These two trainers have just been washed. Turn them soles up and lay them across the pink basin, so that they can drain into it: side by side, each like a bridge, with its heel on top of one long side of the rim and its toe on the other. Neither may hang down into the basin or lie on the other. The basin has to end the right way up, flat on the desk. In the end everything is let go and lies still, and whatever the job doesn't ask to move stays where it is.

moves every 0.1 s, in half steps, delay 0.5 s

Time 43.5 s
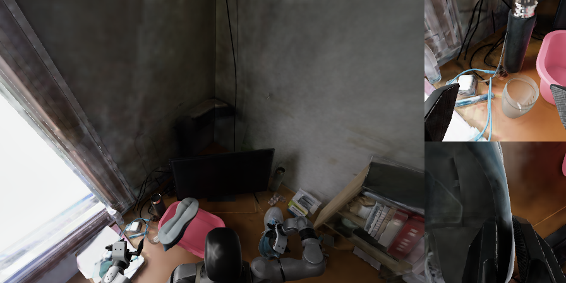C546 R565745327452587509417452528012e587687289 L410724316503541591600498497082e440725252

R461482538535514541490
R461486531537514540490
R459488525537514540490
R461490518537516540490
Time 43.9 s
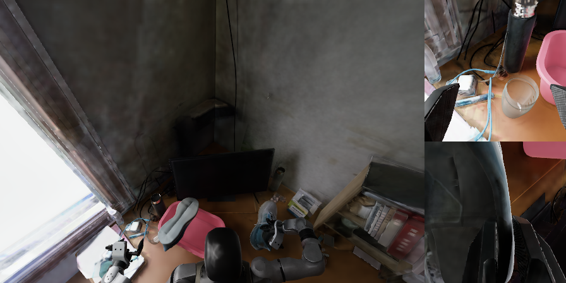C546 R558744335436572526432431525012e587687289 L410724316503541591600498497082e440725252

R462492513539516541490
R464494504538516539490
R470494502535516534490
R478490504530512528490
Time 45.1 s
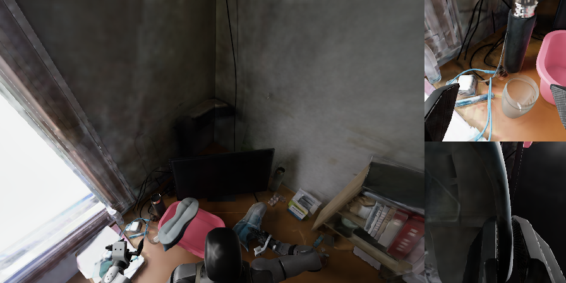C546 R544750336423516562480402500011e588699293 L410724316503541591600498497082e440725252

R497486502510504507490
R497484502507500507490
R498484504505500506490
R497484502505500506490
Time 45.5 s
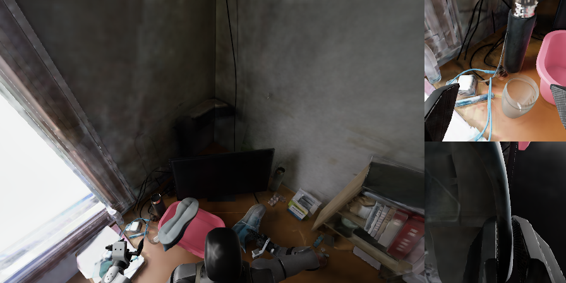C546 R542751334424508564485401495011e588702293 L410724316503541591600498497082e440725252

R497484502504500505490
R497486502
R498490504
R500496503
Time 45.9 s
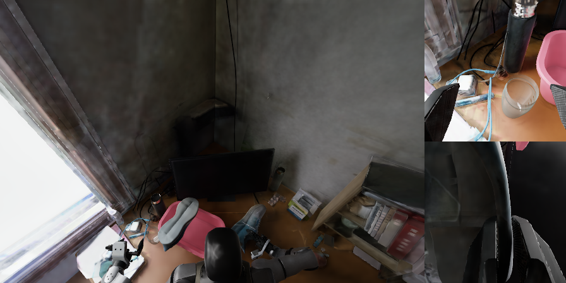C546 R543751334425506565486401493011e588703294 L410724316503541591600498497082e440725252

hold
hold
hold
R497502510504512502490
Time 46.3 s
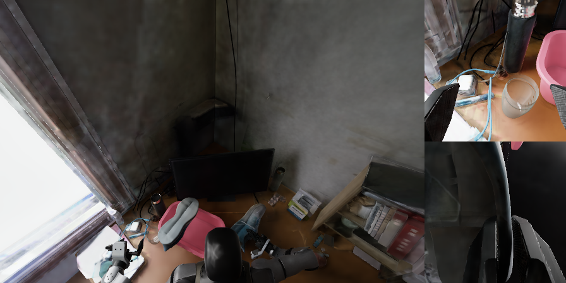C546 R542749335425504566488401492011e588703294 L410724316503541591600498497082e440725252

R494504519509526506490
R492506526512536506490
R492504530514538505490
R495502531515538504490
R496502528515536504490
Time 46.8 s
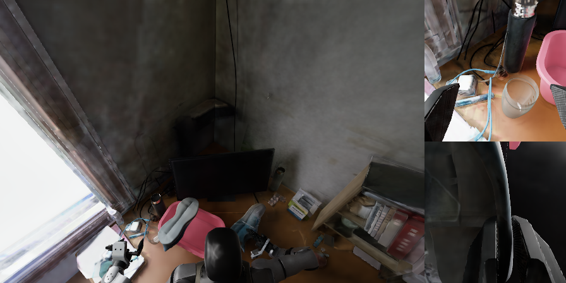C546 R542749335425503567489401492011e588705294 L410724316503541591600498497082e440725252

R496502528514536505490
R496500528514536505490
R498504518510524503490
R501506509507512500490
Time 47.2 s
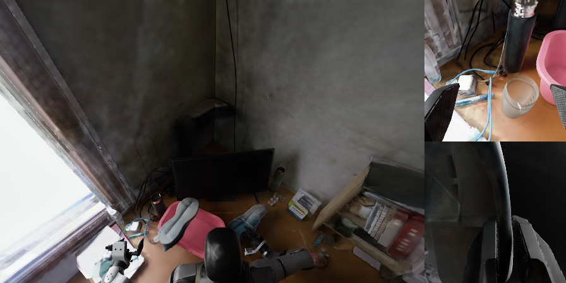C546 R540751340442496581490401488011e586712295 L410724316503541591600498497082e440725252

R502504503503502498530
R499502498502500499530
R496502498500498500522
R496504498498498501505
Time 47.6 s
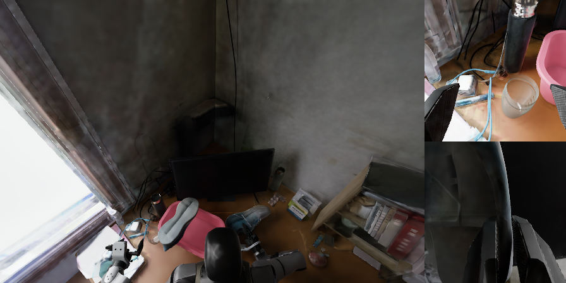C546 R539752344459489591491402484011e583720296 L410724316503541591600498497082e440725252

R496506498
R496506498
R496506498
R511510470497500500526
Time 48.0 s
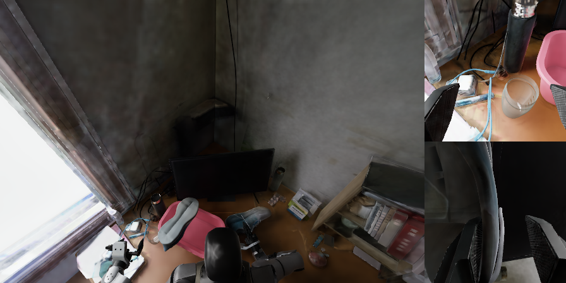C546 R539752344460486591490402481039e582722296 L410724316503541591600498497082e440725252

R523514444497500500526
R521518450494502499515
R523522446492502499500
R524506441
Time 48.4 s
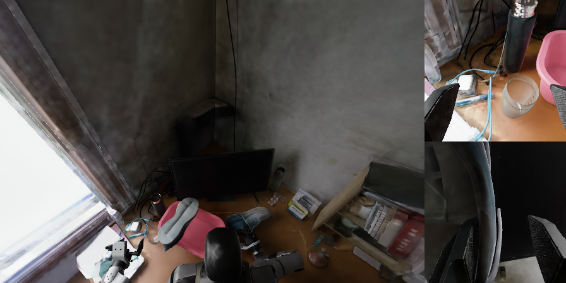C546 R539752345460486591490402480040e582722295 L410724316503541591600498497082e440725252

R519506452e511498457
R523506471494492499500e515482469
R531506485492486499500
R542510507480476497500
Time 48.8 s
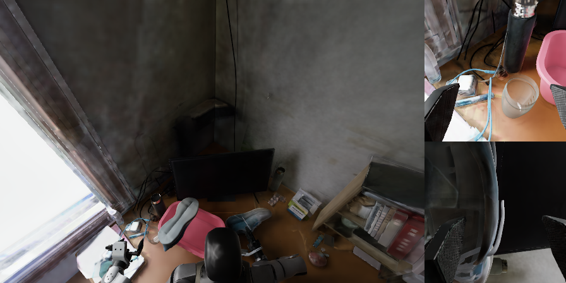C546 R543754337461487591490402481065e584722290 L410724316503541591600498497082e440725252

R544516523470472499500
R542516531462470498500
R540520528457472499500
R539518526458476496500
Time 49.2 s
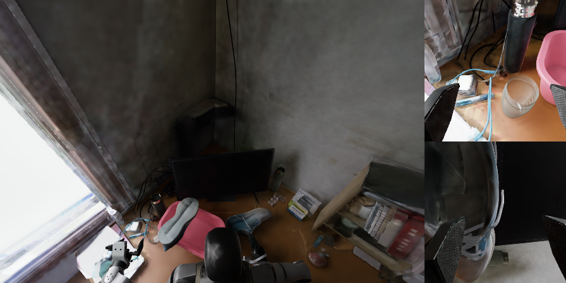C546 R548755330458490590488402483065e586719287 L410724316503541591600498497082e440725252

R540516525456478494500
R539510526457480492500
R538506525457480489500
R535500524456484487500
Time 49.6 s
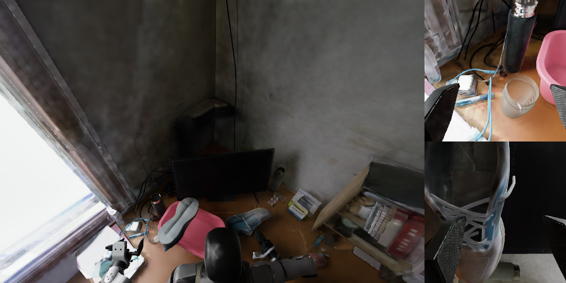C546 R556756337443505582488401498065e588709290 L410724316503541591600498497082e440725252

R535496524457488484500
R529492523457492484517
R524488522458494483517
R519482523460498482510
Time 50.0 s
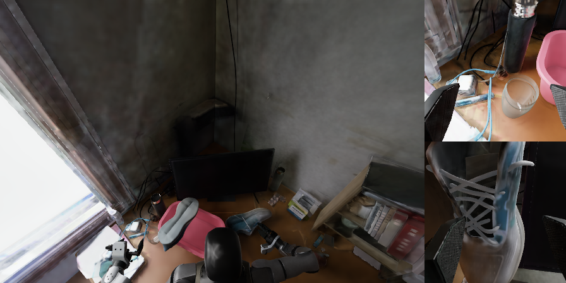C546 R560757342432526569482403519065e588703293 L410724316503541591600498497082e440725252

R516480523462500481500
R512478523462504481500
R508474524464506481500
R505472524468510479500
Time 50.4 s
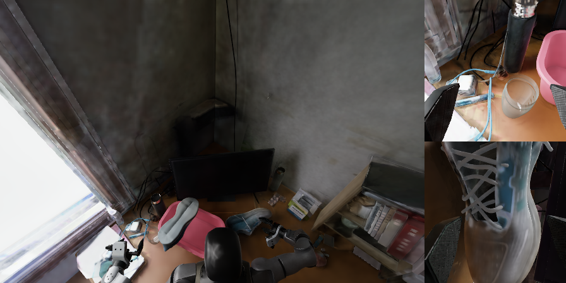C546 R564757346431550552468414541081e587700298 L410724316503541591600498497082e440725252

R502472523469510478500
R499474523471514477500
R499474523470516475500
R495476521471518474500
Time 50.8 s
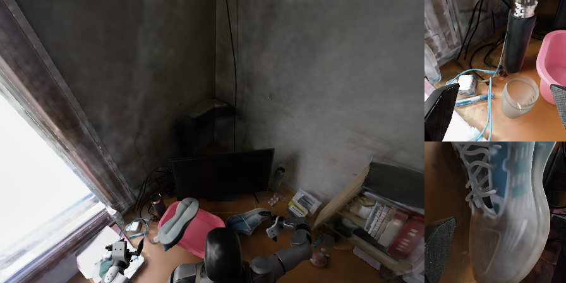C546 R566755349439571535456433559082e584698303 L410724316503541591600498497082e440725252

R498478521471520474500
R495478521473520473500
R495478521476520473500
R496476522479520471500e476490525
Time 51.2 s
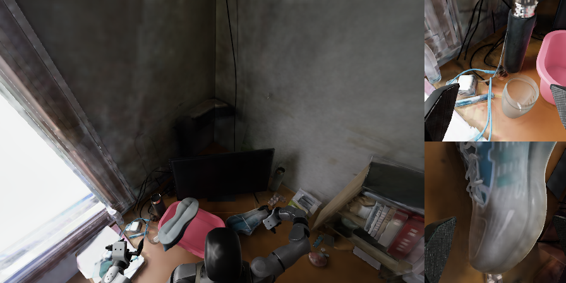C546 R566751352454586521448455573082e582693307 L410724316503541591600498497082e440725252

R498480521479520471500
R496476525481520470500
R500476527482522468500
R502476526486522471500
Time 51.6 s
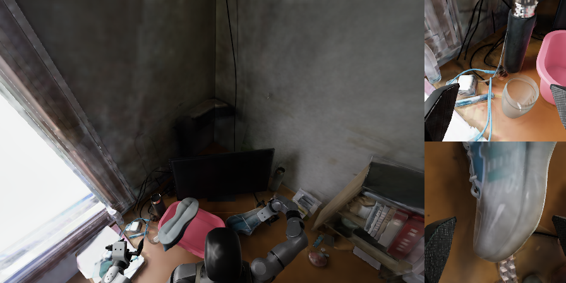C546 R566748354474596507448479583082e578690310 L410724316503541591600498497082e440725252

R505478524488522474500
R505480521493520480500
R503480518499514491500
R502484513503508498500
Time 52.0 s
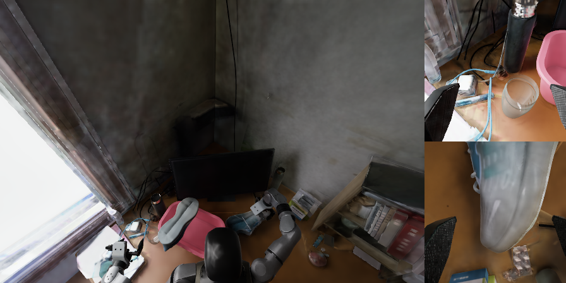C546 R565747356495600493454503588082e572689316 L410724316503541591600498497082e440725252

R498486511504504502500
R495488511505502504500
R495488511505504504500
R497490510505504504500
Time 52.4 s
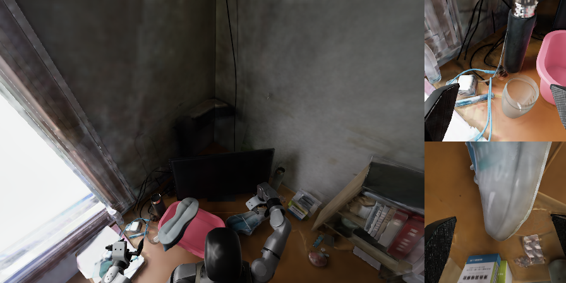C546 R565746358508598485462517591082e566690321 L410724316503541591600498497082e440725252

R499490508504502502500
R497492507
R498494504
R497498502
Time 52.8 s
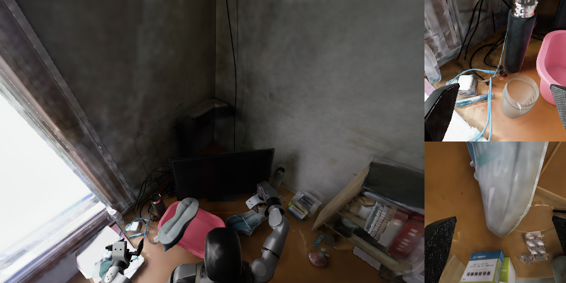C546 R566745358508598485463518591082e565690321 L410724316503541591600498497082e440725252

hold
hold
hold
hold
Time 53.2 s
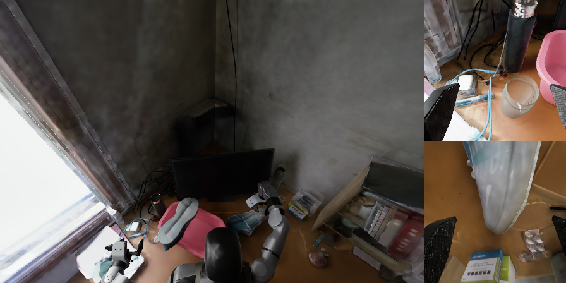C546 R566744359507599486465516592082e565690322 L410724316503541591600498497082e440725252

R487516499497504485500
R474530499491506470500
R488550494492506471500
R511562492497506482500
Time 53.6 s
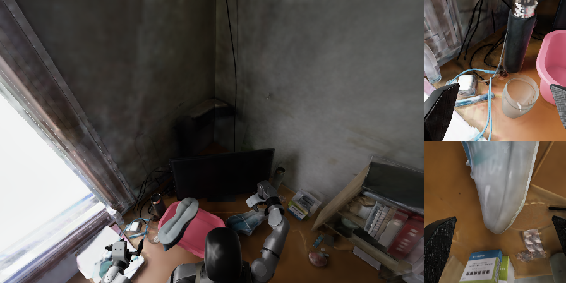C546 R565744359507599486464516592082e564690322 L410724316503541591600498497082e440725252

R527572486499506491500
R524576485498502494500
R516548491499500496460
R512522496502500496460
R510506500502500496460
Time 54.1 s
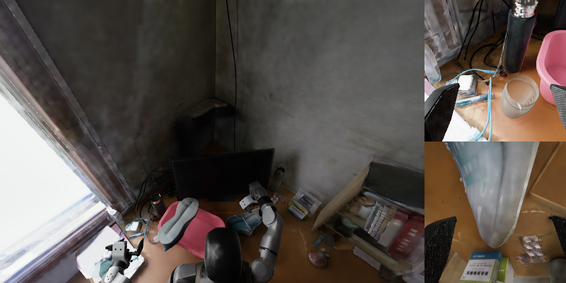C546 R561751359518597482467523592082e560692324 L410724316503541591600498497082e440725252

R510506500502500496460
R508504501500500497460
R508504501500500497460
R510476500
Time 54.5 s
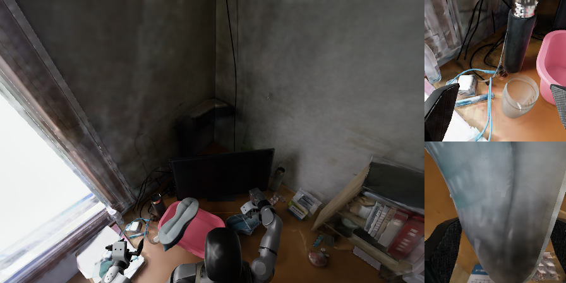C546 R563760357519596480468525591068e561697325 L410724316503541591600498497082e440725252

R508448497
R503428500510490503490
R497426507521480509490
R496432508527472513490
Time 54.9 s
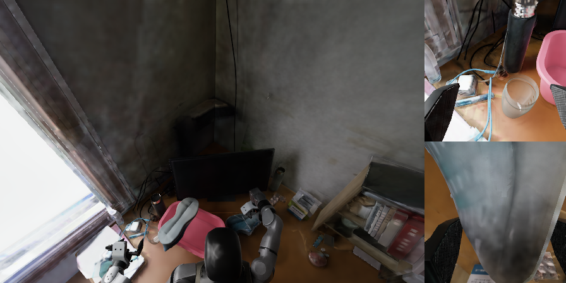C546 R563760357520596481468525591068e561695324 L410724316503541591600498497082e440725252

R489438508528470514490e533444457
R484436512531468515490e530452456
R480436510532468517490
R480440507529468516490
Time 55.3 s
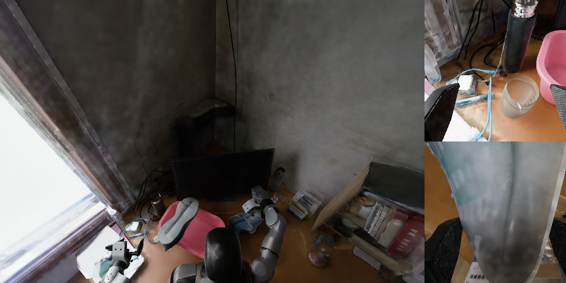C546 R566750358519598489465517592067e565689321 L410724316503541591600498497082e440725252

R475436510532468517490
R467434516533468518490
R460430517534468520490
R457430516534468520490
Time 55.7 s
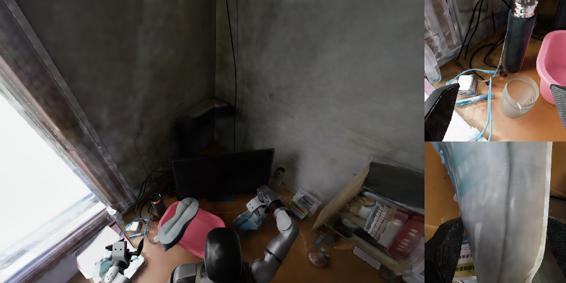C546 R566739360511599510452496587066e572680313 L410724316503541591600498497082e440725252

R455428516535468521490
R446430514534468523490
R441428513534468523490
R432430512533470525490
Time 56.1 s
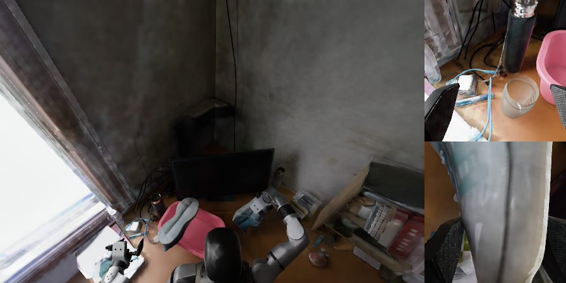C546 R564729362498596529440476576066e577678306 L410724316503541591600498497082e440725252

R427430511534470527490
R433442506528476524490
R444454504520482518490
R455464503515486514490
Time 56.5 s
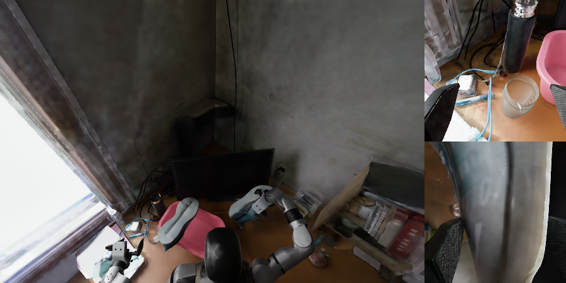C546 R559719364482588544434456560066e580677301 L410724316503541591600498497082e440725252

R462468503512488513490
R467470502511490512490
R468474501510490510490
R470476499509492509490
